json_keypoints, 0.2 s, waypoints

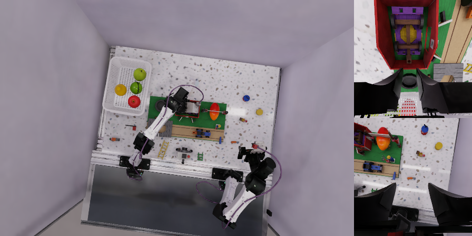R 207 -337 238, 74 11 -66, 15 -99 0, 78. L 390 66 91, 0 -32 -95, -100 -3 1, 34. Camera 274 52 1429, 4 1 -100, 13 -99 -1
{"right": {"points": [117.4, -350.7, 316.6, 199.3, -288.6, 237.6, 214.2, -385.3, 237.7]}, "left": {"points": [389.8, 105.0, 205.0, 362.7, 65.5, 91.7, 416.8, 67.3, 91.1]}}

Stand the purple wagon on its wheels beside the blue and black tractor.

{"left": {"points": [389.9, 98.7, 189.1, 363.8, 59.2, 75.5, 418.0, 60.6, 75.5]}}
